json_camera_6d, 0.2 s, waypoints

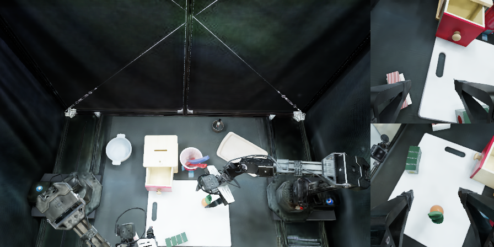R 66 283 1007, -64 63 43, -45 -77 45, 63. L -170 421 1045, 4 -28 96, 96 -25 -11, 63. Camera 1235, 2 -43 -90
{"right": {"position": [0.066, 0.283, 1.007], "rotation": [-0.620, -0.097, -0.779, -0.450, -0.769, 0.454], "gripper": 0.063}, "left": {"position": [-0.170, 0.421, 1.045], "rotation": [-0.275, -0.926, -0.259, 0.961, -0.254, -0.113], "gripper": 0.063}}

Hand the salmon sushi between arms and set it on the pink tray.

{"right": {"position": [0.072, 0.275, 1.006], "rotation": [-0.492, -0.056, -0.869, -0.604, -0.697, 0.387], "gripper": 0.063}, "left": {"position": [-0.186, 0.468, 1.046], "rotation": [-0.358, -0.887, -0.292, 0.910, -0.401, 0.102], "gripper": 0.063}}
